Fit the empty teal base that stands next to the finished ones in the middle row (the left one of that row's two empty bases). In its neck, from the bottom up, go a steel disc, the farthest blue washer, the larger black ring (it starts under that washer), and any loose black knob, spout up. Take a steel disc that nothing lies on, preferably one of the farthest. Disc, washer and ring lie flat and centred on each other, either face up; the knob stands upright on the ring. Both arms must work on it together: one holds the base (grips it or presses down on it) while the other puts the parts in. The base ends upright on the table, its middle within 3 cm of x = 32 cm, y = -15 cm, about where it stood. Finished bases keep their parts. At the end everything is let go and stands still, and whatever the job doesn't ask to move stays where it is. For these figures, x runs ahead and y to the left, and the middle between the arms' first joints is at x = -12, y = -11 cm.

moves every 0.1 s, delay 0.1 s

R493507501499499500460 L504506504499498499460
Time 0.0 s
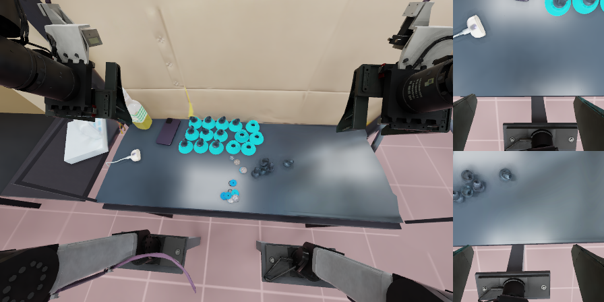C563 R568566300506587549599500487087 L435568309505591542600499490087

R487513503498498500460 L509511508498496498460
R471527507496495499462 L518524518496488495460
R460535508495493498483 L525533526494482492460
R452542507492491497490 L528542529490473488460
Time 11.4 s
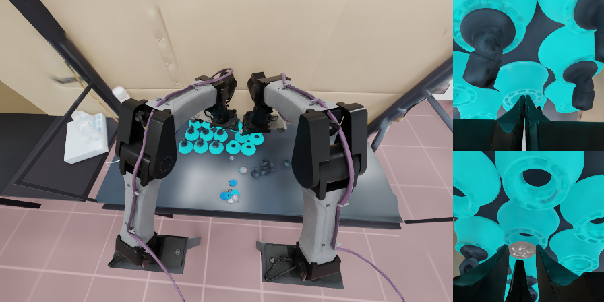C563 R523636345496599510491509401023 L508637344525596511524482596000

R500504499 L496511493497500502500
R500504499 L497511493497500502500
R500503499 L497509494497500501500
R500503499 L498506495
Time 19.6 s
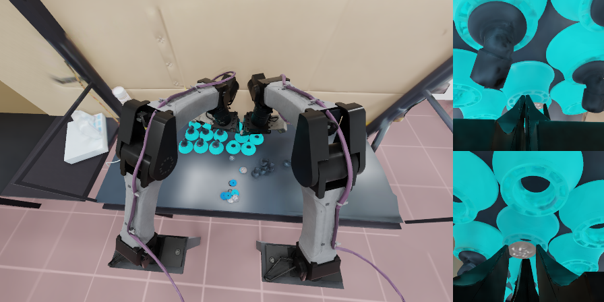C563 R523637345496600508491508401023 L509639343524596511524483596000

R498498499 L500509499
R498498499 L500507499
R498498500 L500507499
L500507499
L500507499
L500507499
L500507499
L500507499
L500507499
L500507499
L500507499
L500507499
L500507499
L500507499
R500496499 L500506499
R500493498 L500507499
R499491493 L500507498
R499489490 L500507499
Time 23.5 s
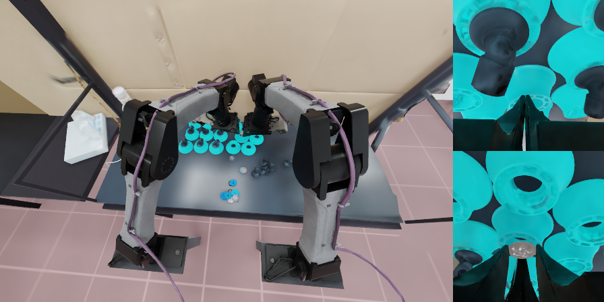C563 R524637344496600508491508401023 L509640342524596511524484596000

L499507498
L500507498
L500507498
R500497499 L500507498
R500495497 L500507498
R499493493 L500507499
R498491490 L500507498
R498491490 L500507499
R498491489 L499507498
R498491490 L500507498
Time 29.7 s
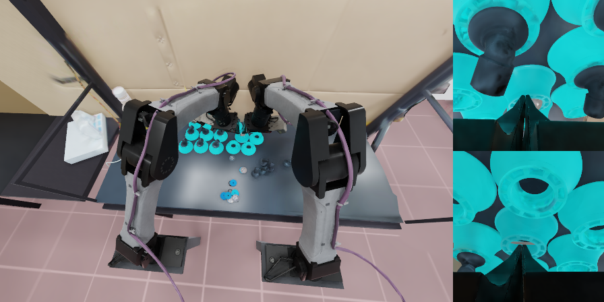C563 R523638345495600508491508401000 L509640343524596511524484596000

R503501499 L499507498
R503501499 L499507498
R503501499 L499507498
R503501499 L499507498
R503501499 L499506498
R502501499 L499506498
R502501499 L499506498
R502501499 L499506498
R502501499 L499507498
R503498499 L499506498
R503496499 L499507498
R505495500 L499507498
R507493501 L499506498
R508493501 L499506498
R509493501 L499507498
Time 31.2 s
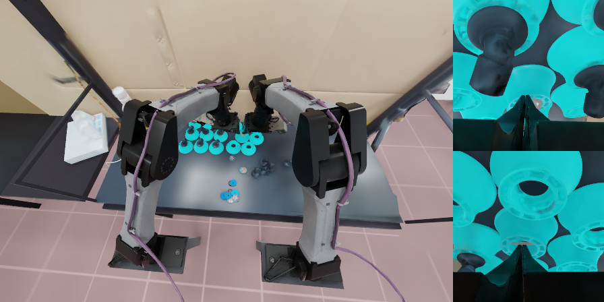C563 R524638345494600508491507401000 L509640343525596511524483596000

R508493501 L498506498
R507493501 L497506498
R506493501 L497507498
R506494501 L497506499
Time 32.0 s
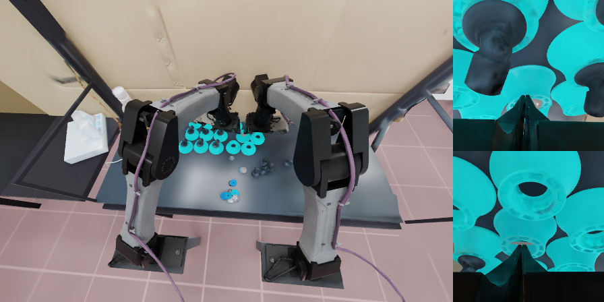C563 R525638344494600507491507401000 L510640343526596510523484596000

R502495502 L495506500
R501495502 L495506500
R500496502 L495506500
R494496501 L495506500
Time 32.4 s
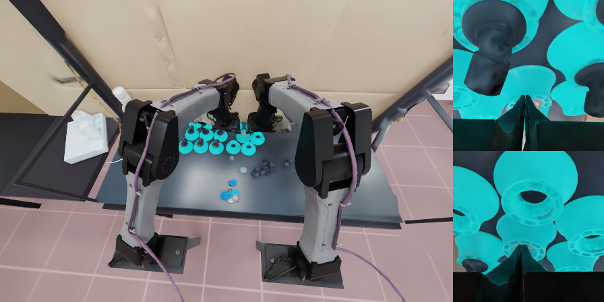C563 R529638345499600508490508401000 L510640343526596510523484596000

R489496500501499504500 L495506500
R488495501501499504500 L495506500
R490495500500499504500 L495506500
R491495501501499504500 L495506500
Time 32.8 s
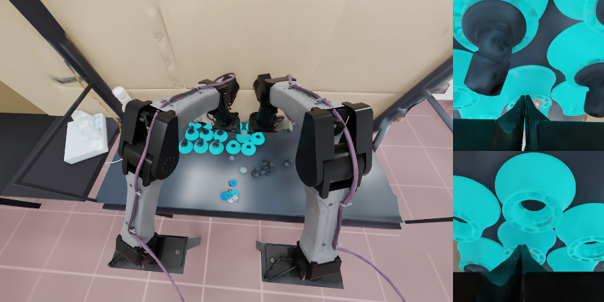C563 R529638344499600507490507401000 L510640343526596510523484596000

R492495502501499503500 L495506500
R494496501 L495506500
R496496502 L495506500
R496497503 L495506500
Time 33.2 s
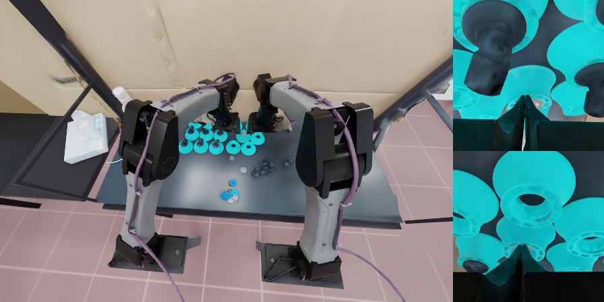C563 R528638344497600507490507401000 L510640343526596510523484596000

R496497503 L495506500
R497497503 L495506500
R498497503 L495506500
R498498502 L495506500
L495506500
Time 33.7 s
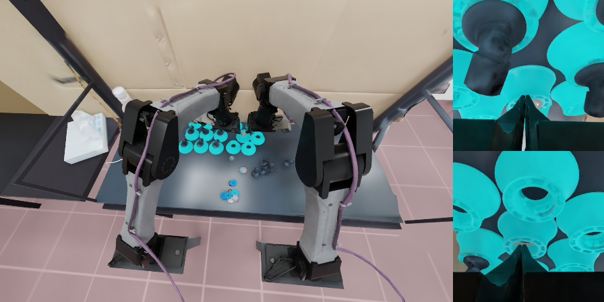C563 R526637345496600508491508401000 L510640343526596510523484596000

R502500501 L495506500
R503500501 L495505500
R503501501 L495506500
R503501500 L495506500
R503501500 L495506500
R504502499 L495506500
R505502499 L495506500
R504504498 L495506500
R503505497 L495506500
R502506496 L495506500
R502507496 L495506500
R502508496 L495506500
R503509496 L495506500
R503509496 L495506500
R503509494 L495506500
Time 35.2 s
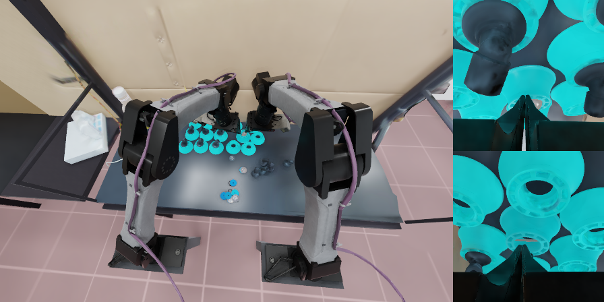C563 R526636345495599509491509401000 L510640343526596510523484596000

R503509494 L495506500
R503509494 L495506500
R503509494 L495506500
R503508495 L495506500
R502505497 L495506500
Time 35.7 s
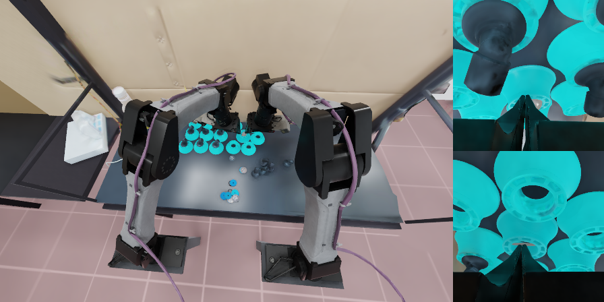C563 R526637345496600509491508401000 L510640343526596510523484596000

R502504497 L495506500
R502504497 L495506500
R502504497 L495506500
R502504497 L495506500
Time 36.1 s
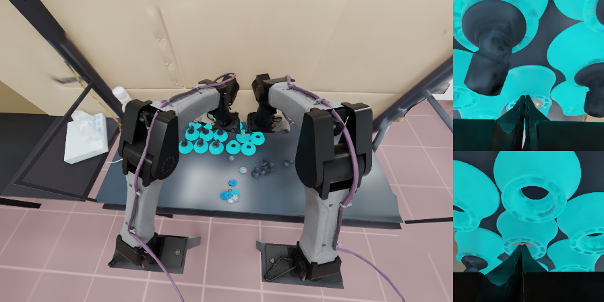C563 R526638344496600509491508401000 L510640343526596510523484596000

R502504498 L495506500
R502504498 L495506500
R502504498 L495506500
R502504498 L495506500
R501503498 L495505500
R501503499 L495506500
R501503499 L495506500
R501503500 L495506500
R501503500 L495506500
R501503500 L495506500
R501503500 L495506500
R501503500 L495506500
R501503500 L495506500
R501503500 L495506500
R501503500 L495506500
R501502500 L495506500
R502503500 L495506500
R502503500 L495506500
R503503499 L495506500
R504503499 L495506500
R504503499 L495506500
R503503499 L495506500
R503503499 L495505500
R503503499 L495506500
R503503499 L495506500
R503503499 L495506500
R503503499 L495506500
R503503499 L495506500
R503503499 L495506500
R503503499 L495506500
R501503499 L495506500
R499502499 L495506500
R498501499 L495506500
R496501500 L495506500
R495501501 L495506500
R493501502 L495506500
R493501501 L495506500
R494501502 L495506500
R495501502 L495506500
R495501502 L495506500
R495501502 L495506500
R494501502 L495506500
R494501502 L495506500
R495501502 L495506500
R498501502 L495506500
R500501501 L495506500
R499501501 L495506500
R502501501 L495506500
R504501501 L495506500
R506501500 L495506500
R507501500 L495506500
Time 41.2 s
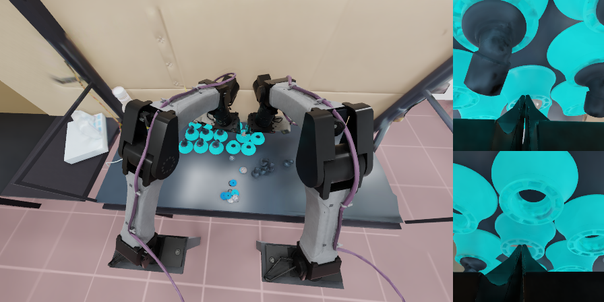C563 R527638344495600508492508401000 L510640343526596510523484596000

R507501500 L495506500
R506501500 L495506500
R506501500 L495506500
R505501500 L495506500
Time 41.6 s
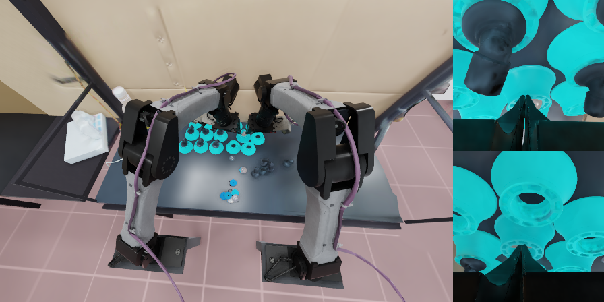C563 R527638344494600508492507401000 L510640343526596510523484596000

R505501500 L495506500
R506501500 L495505500
R505501500 L495506500
R505501500 L495505500
R505501500 L495506500
R505501500 L495506500
R502499500 L495506500
R499496500 L495506500
R498495501 L495506500
R497494501 L495506500
R493494502 L495506500
R490494502 L495506500
R490494503 L495506500
R488495504 L495506500
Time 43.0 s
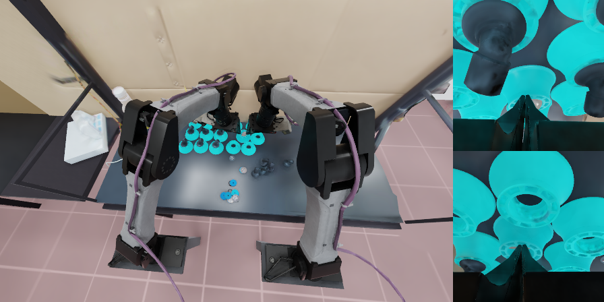C563 R527638344495600507491506401000 L510640343526596510523484596000

R485495505 L495506500
R483495505 L495506500
R484496505 L495506500
R484498505 L495506500
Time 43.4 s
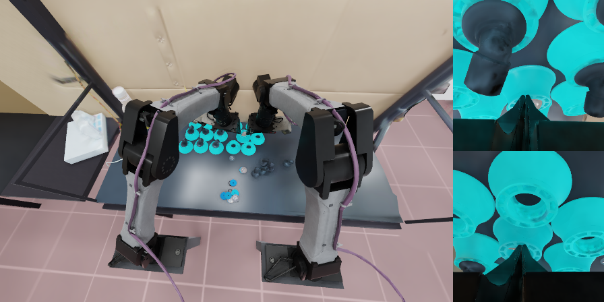C563 R527638343497600507490507401000 L510640343526596510523484596000

R484499505502500502500 L495506500
R484500504 L495506500
R484500503 L495506500
R484500503 L495506500
R484500503 L495506500
R484500503 L495506500
R484500503 L495506500
R484500503 L495506500
R484500503 L495506500
R484500503 L495506500
R484500503 L495506500
R484500503 L495506500
R487497505502500502500 L495506500
R490494507503499502500 L495505500
R491490507503499502500 L495506500
R491486506503499502500 L495506500
R489484506503499502500 L495505500
R488481507503499502500 L495506500
R487482507503499502500 L495506500
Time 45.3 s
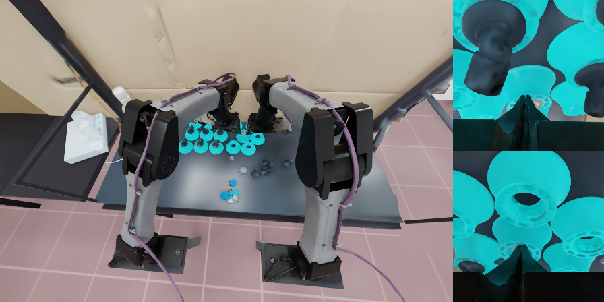C563 R528638342498600505490505401000 L510640343526596510523484596000

R485483510505500503500 L495506500
R484484511506500504500 L495506500
R483486511506499504500 L495506500
R483488509505499504500 L495506500
R483490509505499504500 L495506500
R483490509505499504500 L495506500
R484490508505499504500 L495506500
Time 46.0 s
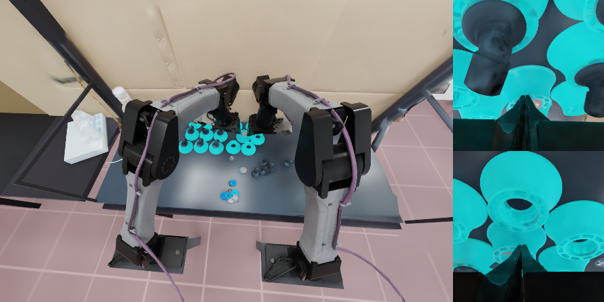C563 R528638342499600504490504401000 L510640343526596510523484596000

R484490508504499504500 L495506500
R484491508504499504500 L495506500
R484490508504499504500 L495506500
R484490508504499504500 L495506500
R484491508504499504500 L495506500
R484491507504500504500 L495506500
R486491507504500504500 L495506500
R486491507504500504500 L495506500
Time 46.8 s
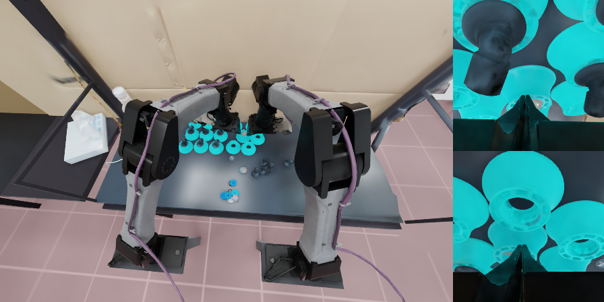C563 R528638342500600505490505401000 L510640343526596510523484596000

R491487505504500504500 L495506500
R496483502503500504500 L495506500
R496478502503500504500 L496506499
R497473502504500504500 L496506500
R496471503504500504500 L495506499
R496469504504500504500 L495506500
R495468505505500504500 L496506499
R495470506505500503500 L496506499
R496472505505500503500 L495506499
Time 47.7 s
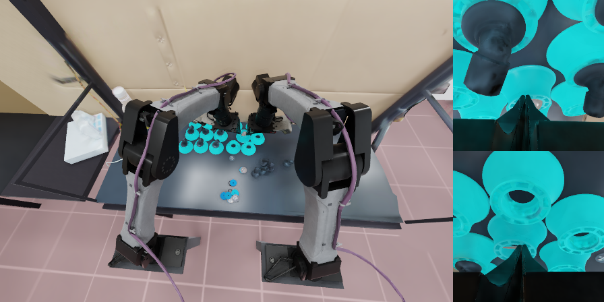C563 R527637342498600504490504401000 L510640343526596510523484596000

R496473505505500503500 L495506499
R496475505505500503500 L495506499
R496475505505500503500 L495506499
R496475505505500503500 L495506499
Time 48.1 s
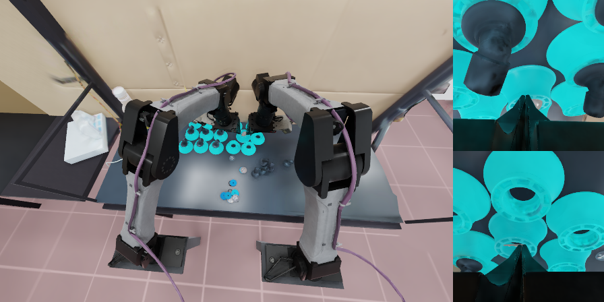C563 R527636343498600504490504401000 L510640343526596510523484596000

R497477504505500503500 L495506499
R498480503504500502500 L496506499
R499488502 L495506499
R500496501 L496506499
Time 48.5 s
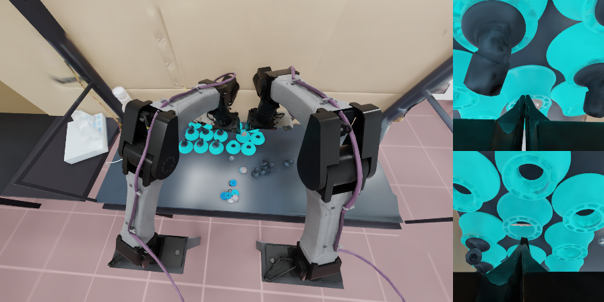C563 R526630344496600509490508401000 L510640343526596510523484596000

R501502499 L495506499
R501503499 L495506499
R501503499 L495506499
R501503499 L495506499
R501503499 L495506499
R501503499 L495506499
R501503499 L496506499
R501503499 L495506499
R501503499 L495506499
R501503499 L495506499
R501502499 L495506499
R501502499 L495506499
R501502499 L495506499
R501502499 L495506499
R500502499 L495506499
R500502499 L495506499
R498505500 L495506499
R495508502 L495506499
R493513502 L495506499
R492517502 L495506499
R492518502 L496506499
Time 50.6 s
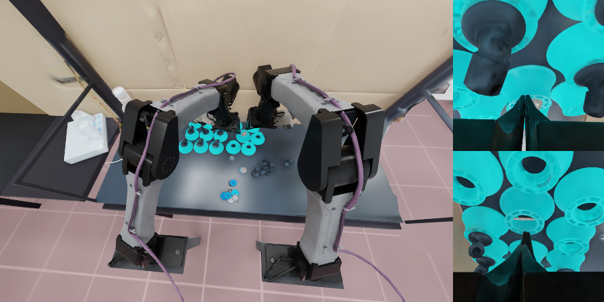C563 R525630344495599509490509401000 L510640343526596510523484596000

R495520500 L495506499
R497520500 L495506499
R498521498 L495506499
R498523496497500499500 L495506499
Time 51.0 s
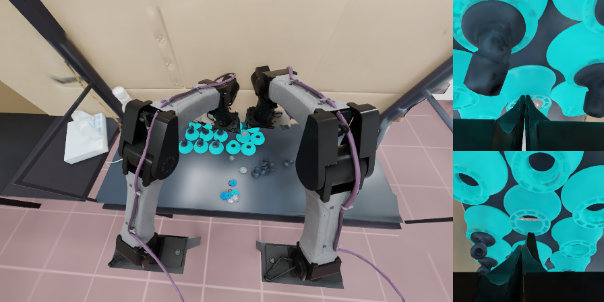C563 R525631345495599511490510401000 L510640343526596510523484596000

R498523495497500499500 L495506499
R498522496497500499500 L495506499
R498520496496500499500 L495506499
R498519496497500499500 L496506499
